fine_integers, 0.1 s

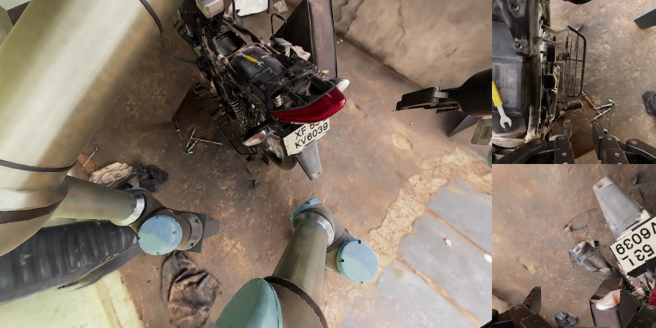R 376 -365 883, 47 -1 -88, -1 100 -2, 87. L 533 185 899, 12 9 -99, -70 72 -2, 27. Camera 77 3 1220, 32 8 -94, 11 -99 -5
37638,-36470,88270,-212,26472,-231,8747,53323,18547,89913,-11303,27733,523,2653

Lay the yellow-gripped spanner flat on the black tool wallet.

37638,-36470,88271,-212,26472,-231,8748,58164,12683,89305,-13777,27507,461,2596
